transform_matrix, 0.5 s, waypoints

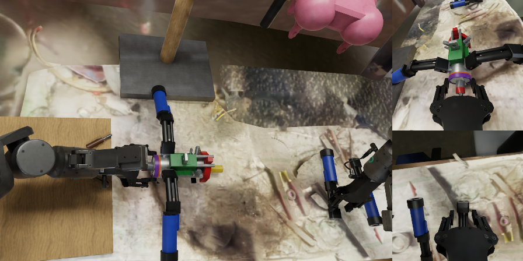R 281 -408 34, -30 2 -95, 12 99 -2, 43. L 396 74 37, 12 -87 -48, -96 1 -27, 51. Camera 154 193 707, 43 -30 -85, -11 -95 28
right matrix: -0.946 0.119 -0.301 0.281 0.119 0.993 0.017 -0.408 0.301 -0.019 -0.953 0.034; gripper: 0.043
left matrix: -0.240 -0.963 0.124 0.396 -0.500 0.012 -0.866 0.074 0.832 -0.270 -0.484 0.037; gripper: 0.051

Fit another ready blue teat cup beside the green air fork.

right matrix: -0.945 0.120 -0.303 0.274 0.120 0.993 0.018 -0.407 0.303 -0.019 -0.953 0.015; gripper: 0.044
left matrix: -0.241 -0.963 0.124 0.396 -0.497 0.013 -0.867 0.074 0.833 -0.271 -0.482 0.037; gripper: 0.010
